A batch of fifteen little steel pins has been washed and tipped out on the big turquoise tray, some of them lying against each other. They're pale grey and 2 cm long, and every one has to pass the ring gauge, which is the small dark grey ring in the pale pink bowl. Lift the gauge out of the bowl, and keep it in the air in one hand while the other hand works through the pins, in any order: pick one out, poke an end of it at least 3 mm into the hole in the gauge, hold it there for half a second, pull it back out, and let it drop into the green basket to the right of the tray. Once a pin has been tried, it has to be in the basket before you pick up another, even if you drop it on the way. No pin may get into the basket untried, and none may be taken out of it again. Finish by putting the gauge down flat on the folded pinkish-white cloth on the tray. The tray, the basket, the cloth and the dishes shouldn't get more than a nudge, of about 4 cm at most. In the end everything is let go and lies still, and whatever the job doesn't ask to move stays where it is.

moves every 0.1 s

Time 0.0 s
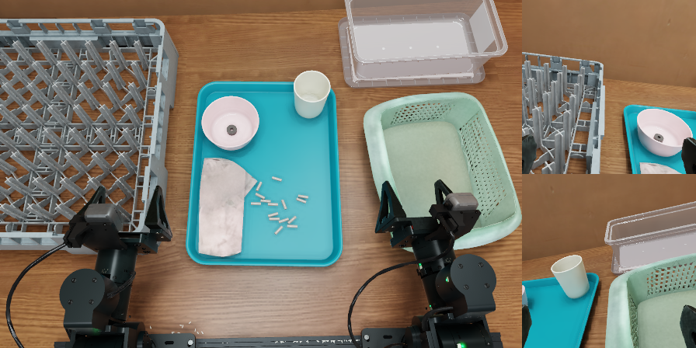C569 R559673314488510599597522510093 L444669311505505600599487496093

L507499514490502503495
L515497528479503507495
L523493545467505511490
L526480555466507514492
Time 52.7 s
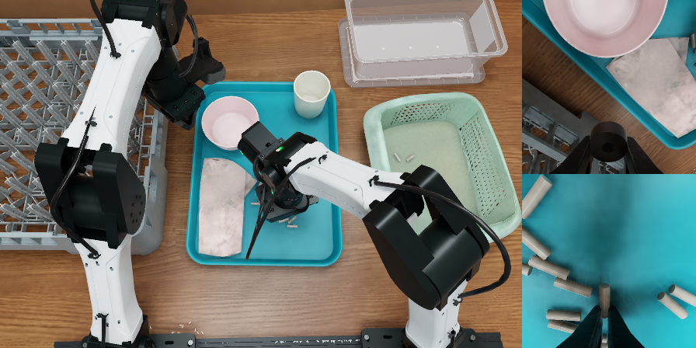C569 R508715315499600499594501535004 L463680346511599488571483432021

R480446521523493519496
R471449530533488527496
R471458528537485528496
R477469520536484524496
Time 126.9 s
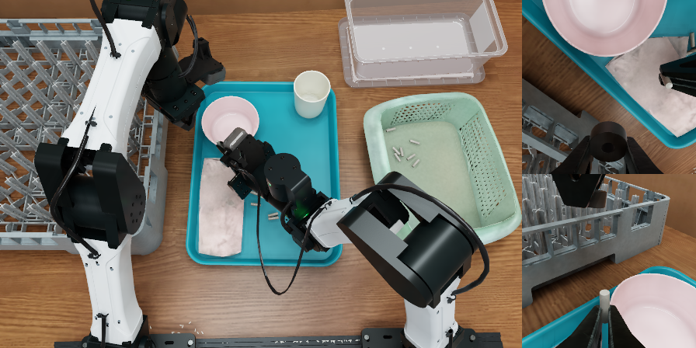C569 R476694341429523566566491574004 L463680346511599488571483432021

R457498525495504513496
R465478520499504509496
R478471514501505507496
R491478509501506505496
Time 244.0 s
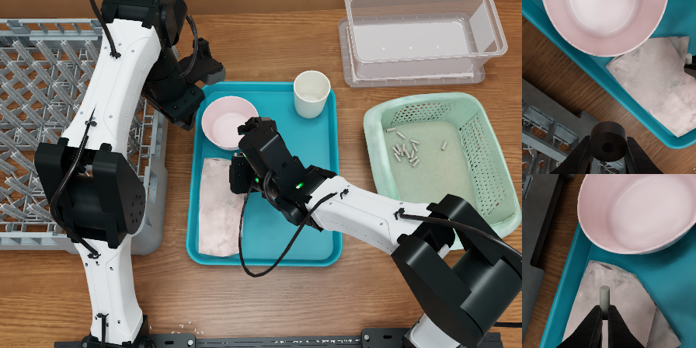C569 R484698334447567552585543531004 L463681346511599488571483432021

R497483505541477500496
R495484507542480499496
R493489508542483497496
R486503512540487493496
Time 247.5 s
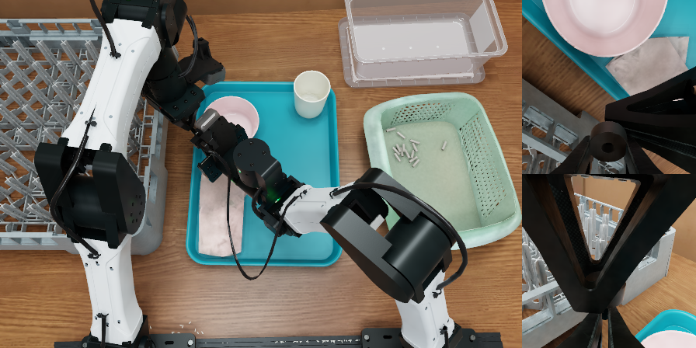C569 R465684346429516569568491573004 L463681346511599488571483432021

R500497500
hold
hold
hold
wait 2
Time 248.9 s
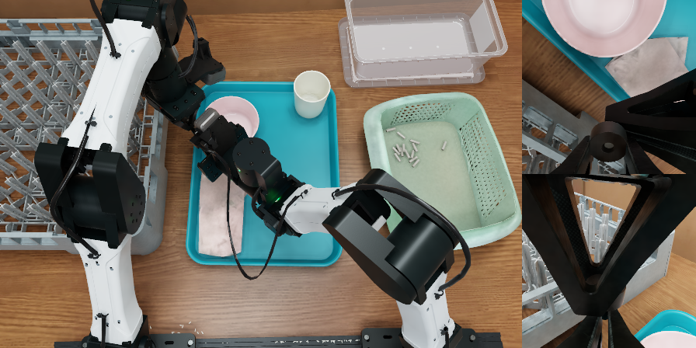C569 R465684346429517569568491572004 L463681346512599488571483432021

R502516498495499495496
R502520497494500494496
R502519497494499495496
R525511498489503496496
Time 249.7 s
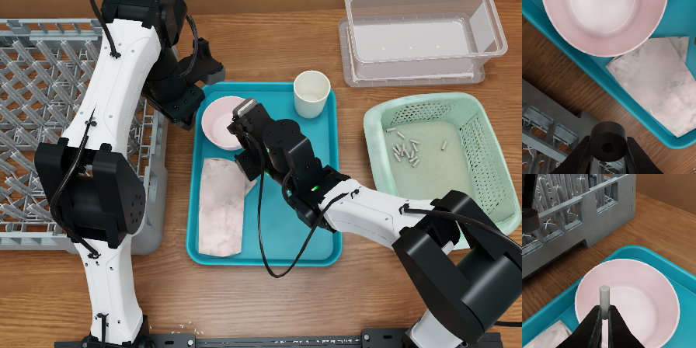C569 R488685345443546569576498564004 L463681346511599488571483432021

R585507495474516498496
R583507494475517498496
R582506494476518498496
R581504495479520498496
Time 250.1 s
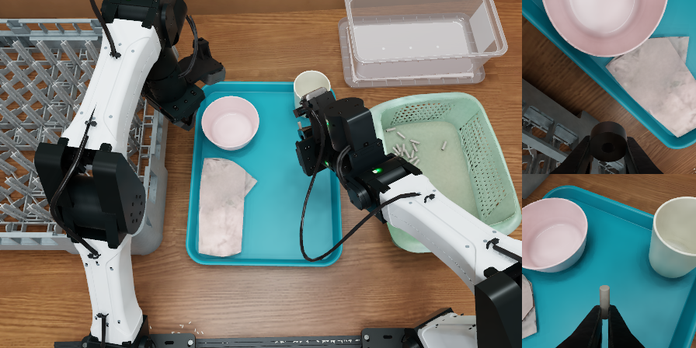C569 R519686343463568563589507545004 L463681346511599488571483432021

R578496500482521499496
R577491503485522498496
R578491504486522497496
R580493503487523496496
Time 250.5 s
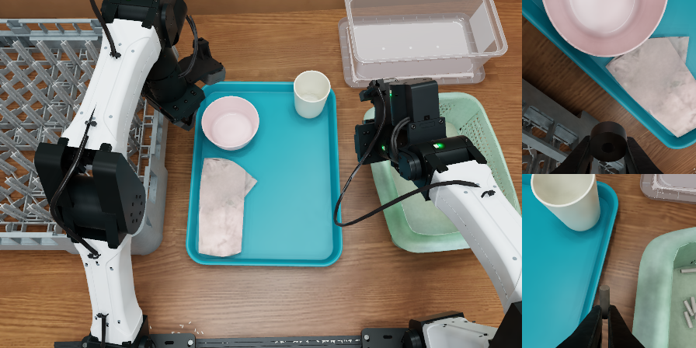C569 R547682342483581556598508519004 L463681346511599488571483432021

R582494503489524494496
R574497503491521493496
R566501503492519492496
R527521498489507494514
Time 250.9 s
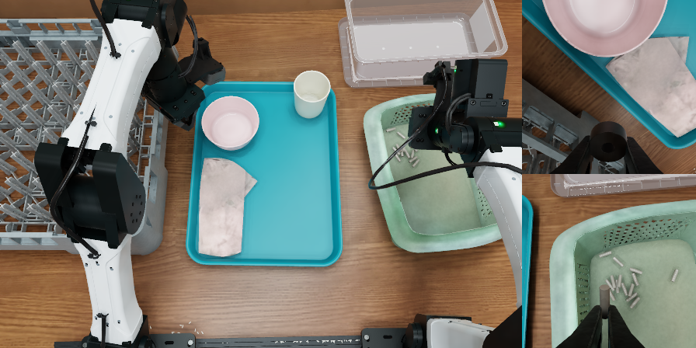C569 R569676342500585553600503496006 L463681346511599488571483432021

R494538493486497497514
R485538492487495499510
R490532493489497500500
R499528492491500500500
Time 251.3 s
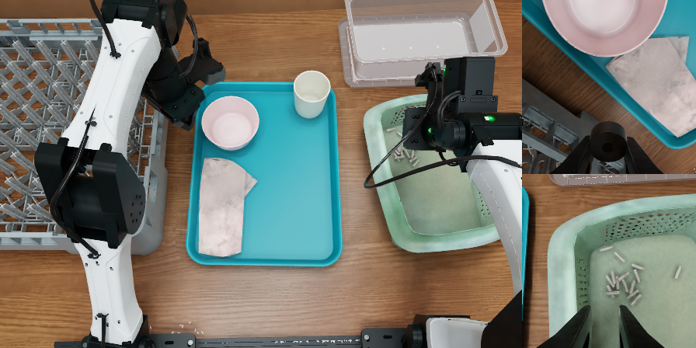C569 R567679342500587549600501499017 L463681346511599488571483432021

R501528493491500500500
R501527493491500500500
R501527493491500500500
R501523493492500500500
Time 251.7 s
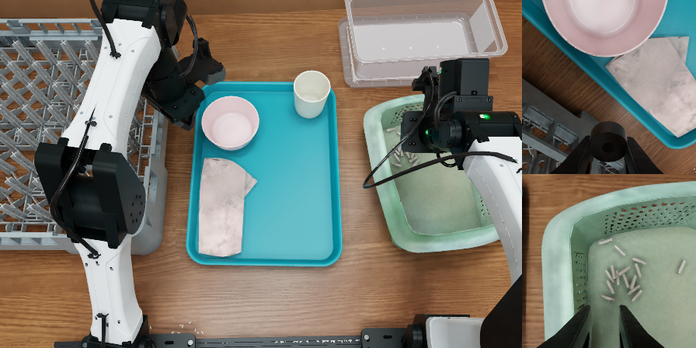C569 R567683341500589545600500499017 L463681346511599488571483432021

R501514495495500500500
R501505498
R501502499
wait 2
R500492495500500500509 L509507482502495502490
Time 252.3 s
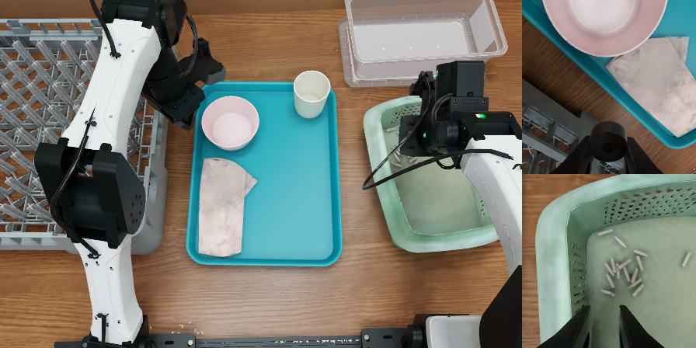C569 R567686340500591542600500499019 L463682346511599488571484432021

R500484491500500500509 L517514464503490505490
R500469489502500500516 L526518438503483508490
R500453490506500500512 L536517427506479509490
R500444496510500500514 L531528432506478508490
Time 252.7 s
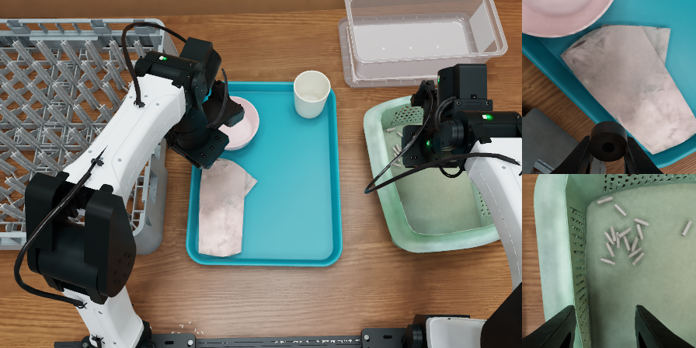C569 R566682333500594534600500499039 L473690328506600495579492439021

R500445499511500500509 L522541443505478508490
R500461502509500500500 L508546464502482507490
R500473505508500500500 L500544478500486505490
R500479506507500500500 L497525492501491503490
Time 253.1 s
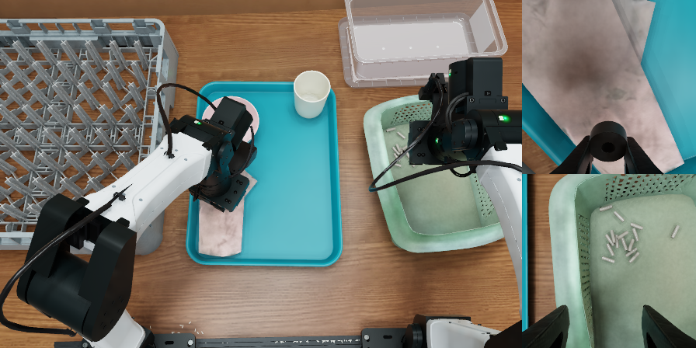C569 R566676332500593537600500499045 L478704317503600499587497450021

R500480506506500500500 L497512494499495503490
R500480506506500500500 L498505496499497502490
R500480507507500500500 L499504496
R500484505506500500500 L499504496
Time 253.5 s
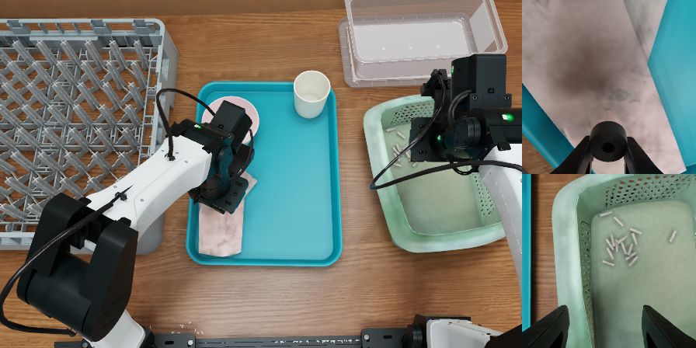C569 R566673332500592540600500499045 L477705316502600500589498454021

R500489503504500500500 L499504496
R500494503 L500504497
R500498502 L500503498
L500502499
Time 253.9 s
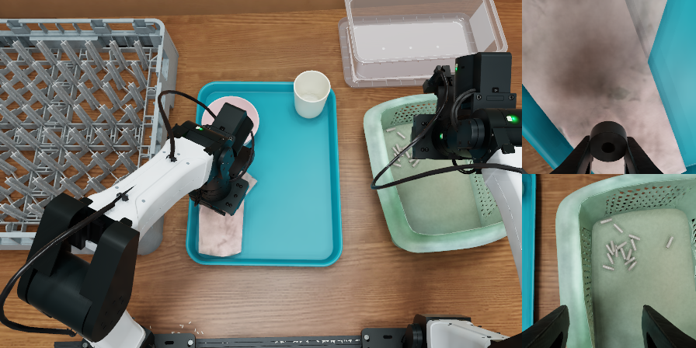C569 R566671333500591542600500499045 L477706316501600500589499455021

L500502499
L500502499
hold
hold
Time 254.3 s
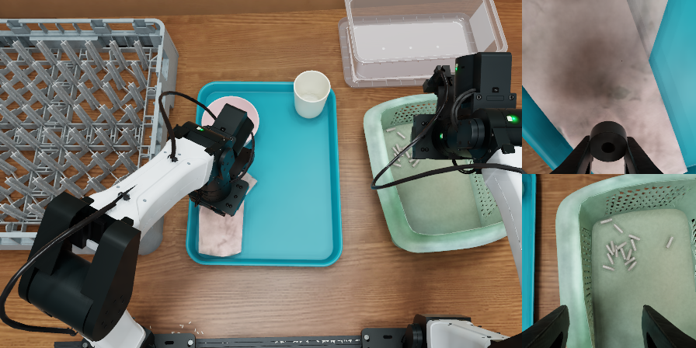C569 R566671333500591542600500499045 L477706315500600499589499455021

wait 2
L500505500
L500510500
L499516499
L499518498
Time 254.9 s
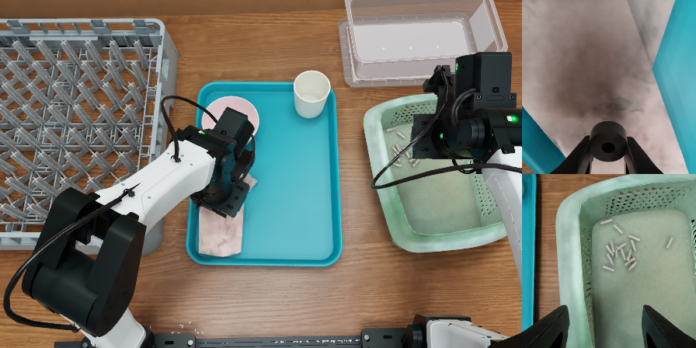C569 R566671333500591542600500499045 L477710316501600500589499455021

L499515498
L499512498
L499509499
L499508499
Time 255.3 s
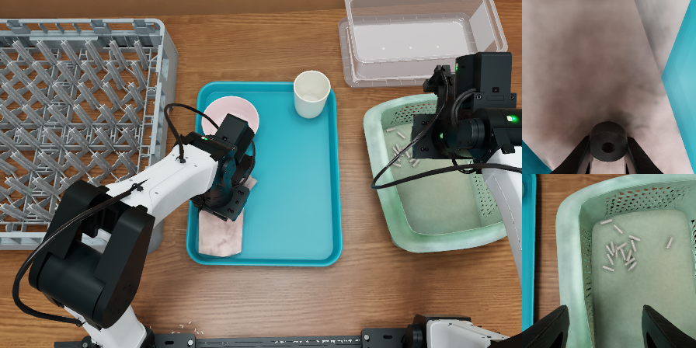C569 R566671333500591542600500499045 L477715315501600499589499455021

L499507499
L500506500
L499506500
L499506499
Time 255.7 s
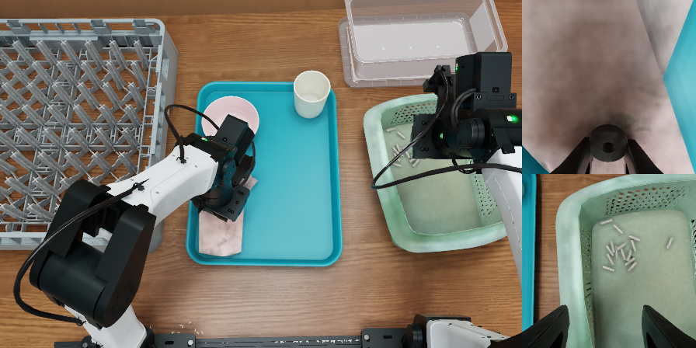C569 R566671333500591542600500499045 L477715316501600500589499455021

L499506499
L499506498
L499505498
L499505498
L499505498
L499505499
L499505498
L499505498
L499505498
L499505498
L499505498
L499505498
L499505498
L499503498
L499501498
L499501498499501501519
L499501499499501501519
L499501499499500501515
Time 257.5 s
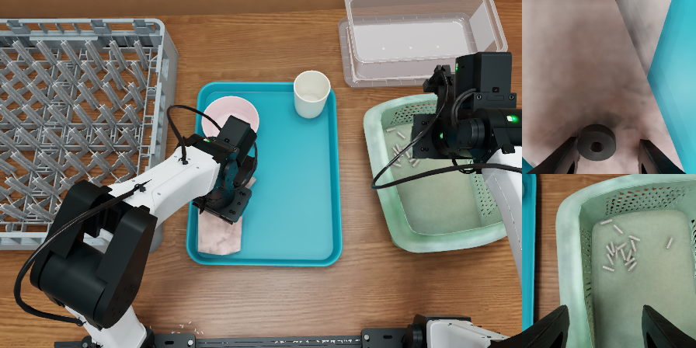C569 R566671333500591542600500499045 L478715315501600500589499454038

L496502500
L496502500
L496502500
L496495500
L497489500
L498475501
